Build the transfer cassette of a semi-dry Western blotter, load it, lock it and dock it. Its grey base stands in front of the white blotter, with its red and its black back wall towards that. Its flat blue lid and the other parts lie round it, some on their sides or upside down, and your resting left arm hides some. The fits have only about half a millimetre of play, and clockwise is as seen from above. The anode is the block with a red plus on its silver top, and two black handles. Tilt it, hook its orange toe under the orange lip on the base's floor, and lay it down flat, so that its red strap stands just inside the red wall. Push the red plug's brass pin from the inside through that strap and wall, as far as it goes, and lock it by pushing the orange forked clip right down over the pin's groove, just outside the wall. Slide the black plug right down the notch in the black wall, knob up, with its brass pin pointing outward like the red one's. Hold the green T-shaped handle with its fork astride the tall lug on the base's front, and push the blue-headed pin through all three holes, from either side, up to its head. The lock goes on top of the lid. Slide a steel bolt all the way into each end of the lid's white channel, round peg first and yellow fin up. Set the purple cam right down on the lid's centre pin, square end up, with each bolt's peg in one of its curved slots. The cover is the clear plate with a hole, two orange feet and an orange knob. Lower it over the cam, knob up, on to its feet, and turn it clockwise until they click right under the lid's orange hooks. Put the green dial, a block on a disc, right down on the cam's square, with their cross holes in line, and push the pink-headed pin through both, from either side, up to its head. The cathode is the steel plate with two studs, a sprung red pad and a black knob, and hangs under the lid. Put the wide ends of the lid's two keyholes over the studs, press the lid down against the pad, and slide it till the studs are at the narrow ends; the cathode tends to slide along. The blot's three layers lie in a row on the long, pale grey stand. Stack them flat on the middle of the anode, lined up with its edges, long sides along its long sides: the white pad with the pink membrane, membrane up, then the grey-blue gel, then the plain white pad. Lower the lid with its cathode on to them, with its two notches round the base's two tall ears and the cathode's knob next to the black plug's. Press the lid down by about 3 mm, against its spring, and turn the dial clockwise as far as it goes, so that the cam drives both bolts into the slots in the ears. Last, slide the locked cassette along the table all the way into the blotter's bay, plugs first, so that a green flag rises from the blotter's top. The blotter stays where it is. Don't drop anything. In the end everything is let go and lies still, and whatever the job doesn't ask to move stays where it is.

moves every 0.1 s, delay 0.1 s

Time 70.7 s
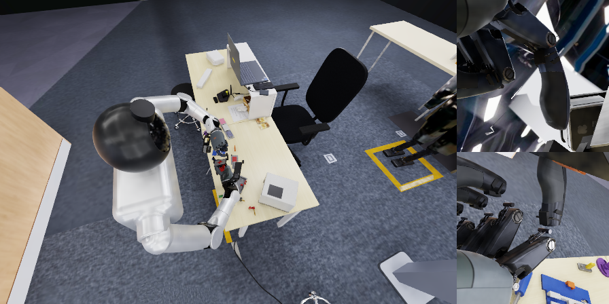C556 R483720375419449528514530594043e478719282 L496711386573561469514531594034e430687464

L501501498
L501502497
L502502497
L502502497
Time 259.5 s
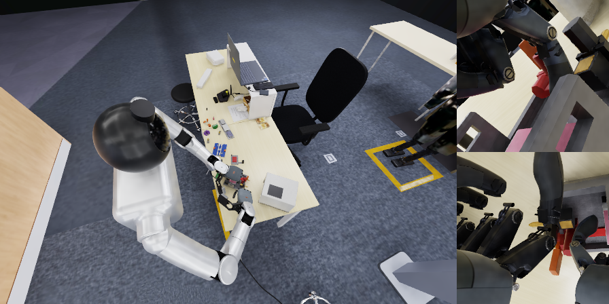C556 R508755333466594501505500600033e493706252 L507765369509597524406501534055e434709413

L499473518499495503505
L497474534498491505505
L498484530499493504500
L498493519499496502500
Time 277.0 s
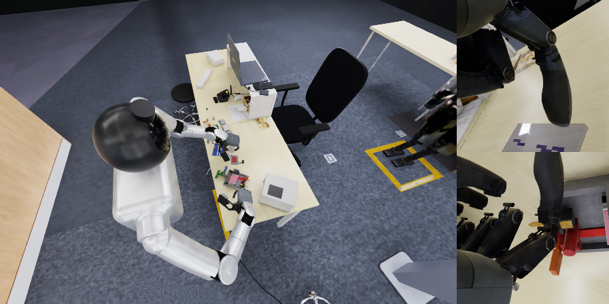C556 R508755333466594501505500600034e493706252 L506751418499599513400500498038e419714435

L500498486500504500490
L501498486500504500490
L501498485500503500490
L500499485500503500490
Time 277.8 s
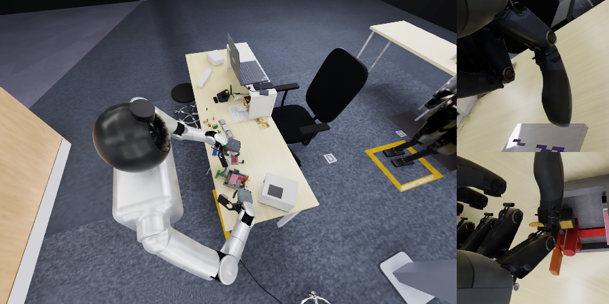C556 R508755333466594501505500600034e493706252 L506750406501599513400500507038e421714431

L501500486500504500490
L501500486500503500490
L501499485499503500490
L500499485500503500490
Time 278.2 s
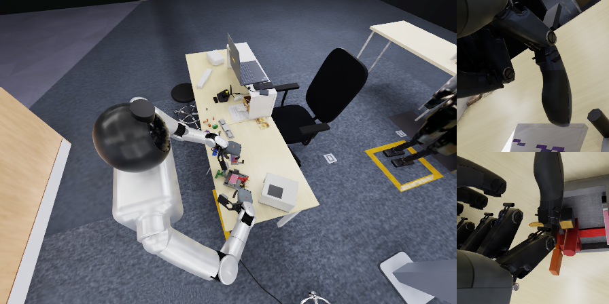C556 R508755333466594501505500600034e493706252 L506750400501599513401499512038e423714429

L500499487500503500490
L500501487500503500490
L501502486500503500490
L501502485500504500490
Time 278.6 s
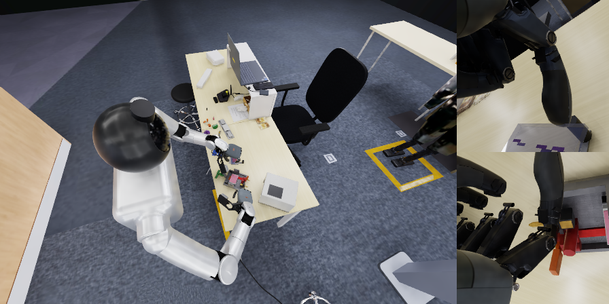C556 R508755333466594501505500600035e493706252 L507749395502599513401500516038e424714427

L501501486500504500490
L500502486500503500490
L500502485500503500490
L500502486500503500490
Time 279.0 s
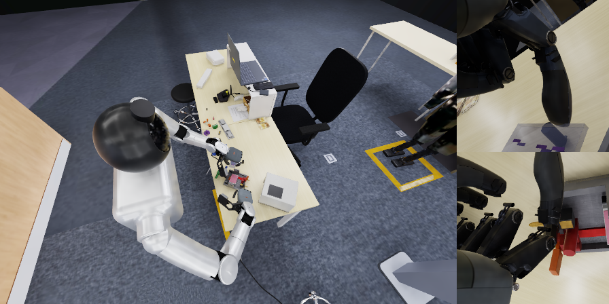C556 R508755333466594501505500600035e493706252 L507750389502599513402500521038e426713425

L501502487500503500490
L501503486500503500490
L501503486500504500490
L500503486499504501490
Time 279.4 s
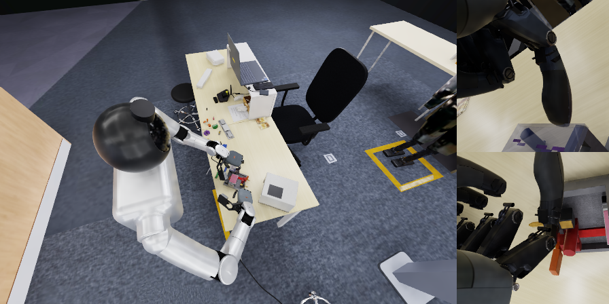C556 R508755333466594501505500600035e493706252 L507752383503599513403500526038e428713422

L501503486500503500490
L501503486500503500490
L500503487500503500490
L500502493
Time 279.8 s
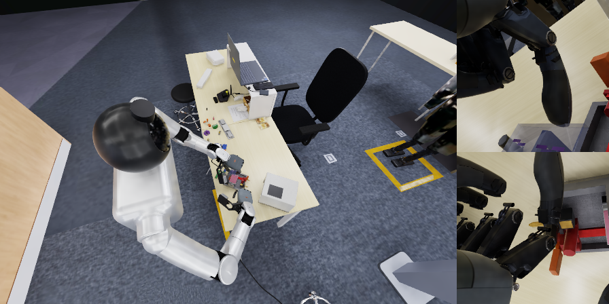C556 R508755333466594501505500600035e493706252 L507753377503599513405499530038e429712419

L500504493
L500506493500502500490e506496500
L500506492e506496501
L501506496501501500490
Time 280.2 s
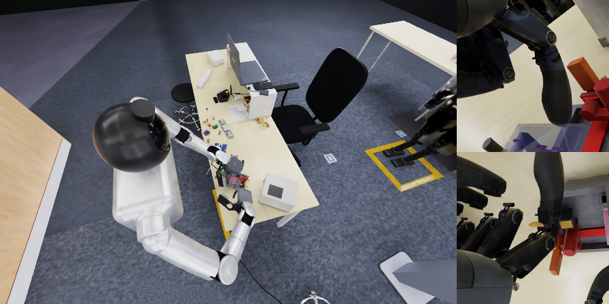C556 R508755333466594501505500600035e493706252 L507755373504599512406500533038e431711418

L500506495500501501490
L500504494
L501503495500501500490
L500504495
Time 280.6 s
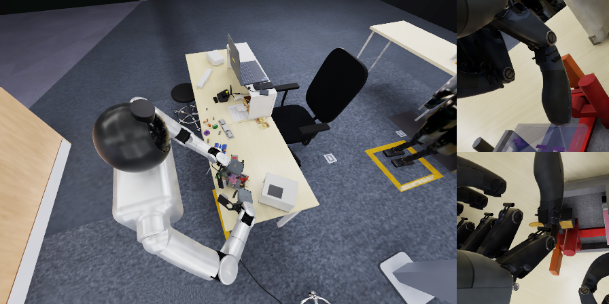C556 R508755333466594501505500600035e493706252 L508757372504599512406499534038e432711417

L500503496500502500490
L500504498e504497503
L500504500
L500504503
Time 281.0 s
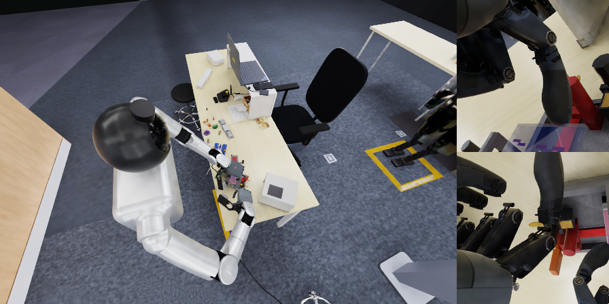C556 R508755333466594501505500600035e493706252 L508758370504599512407500536038e433710417

L500504502
L500505502
L500504501
L500503500
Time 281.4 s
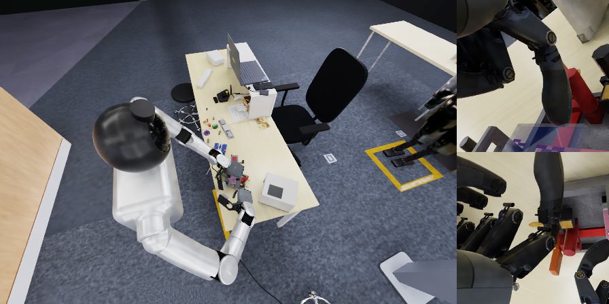C556 R508755333466594501505500600035e493706252 L508759370504599512407499536038e433710417

L500503499
L500503500
L500503500e504497504
L500504500e504497504
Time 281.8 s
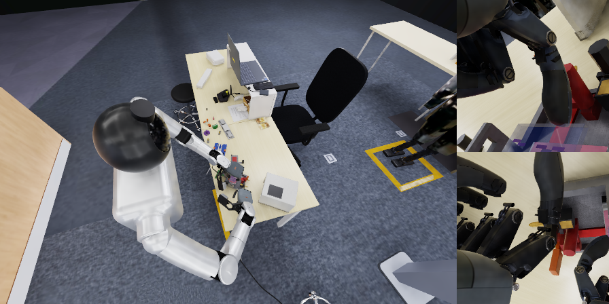C556 R508755333466594501505500600035e493706252 L508761370504599512407499536038e433710417

L501504503
L500504502
L499503501
hold
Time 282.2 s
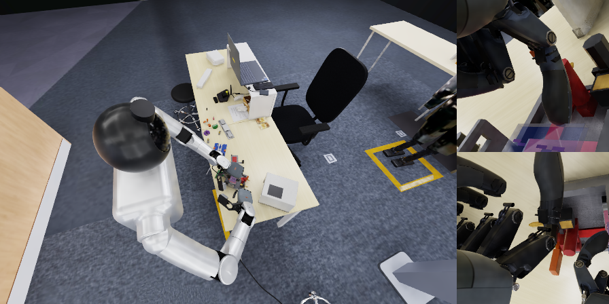C556 R508755333466594501505500600035e493706252 L508762370504599513407499536038e434709417

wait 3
L500502501
L500503502500499500490
L500503502501498500490
L501503502
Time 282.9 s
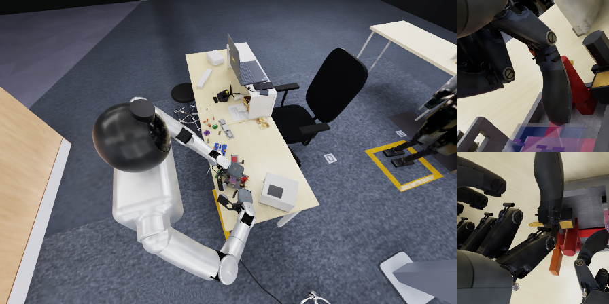C556 R508755333466594501505500600035e493706252 L508763370504599512407499536038e434709417

L501503501501499500490
L501502501
L501502500
L501502500
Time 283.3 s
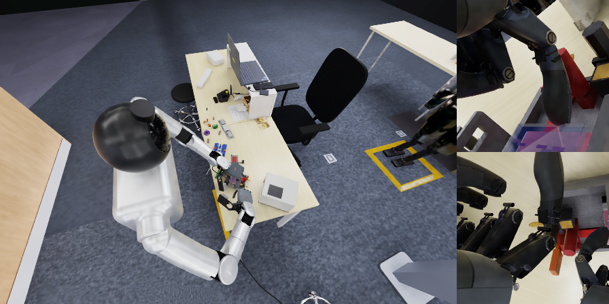C556 R508755333466594501505500600035e493706252 L508764371504599514406499534038e434709416

L500502500
L500503500
L500502500
Le503497503
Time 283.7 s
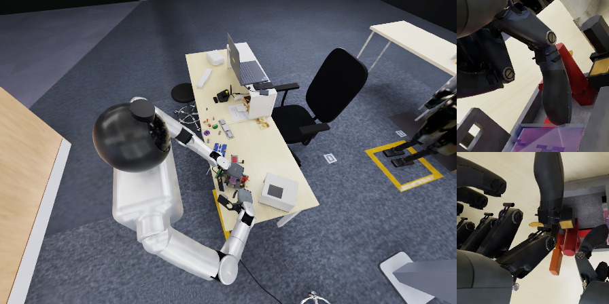C556 R508755333466594501505500600035e493706252 L508765371504599514406499534038e435709416

Le503497503
L502500503
L501500502
hold
